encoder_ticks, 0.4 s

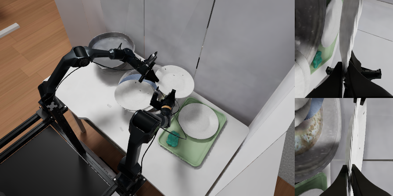R joints 4 104 -40 -30 -44 -65, 439 -186 164, 84 42 -35, 39 -2 92, 5. L joints -21 137 -105 -82 57 3, 454 -73 180, 9 -93 -35, 34 -30 89, 5. Camera -173 -561 1198, 42 37 -83, 66 -75 0
2095,3229,1597,1712,1544,1305,5,1810,3603,855,1117,2695,2077,5

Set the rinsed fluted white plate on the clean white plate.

2099,3226,1589,1717,1561,1307,0,1810,3601,856,1115,2695,2073,0
